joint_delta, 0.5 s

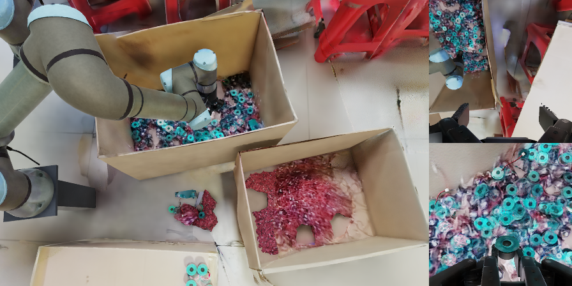R joints 109 -30 87 -143 -101 -46, 596 27 180, -2 -20 -98, -91 40 -7, 23. L joints 72 -126 111 -104 -83 -14, 377 318 825, 49 -2 -87, 3 100 0, 88. Camera 571 -405 1304, 3 25 -97, 99 -12 0

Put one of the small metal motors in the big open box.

R508581502409513507478
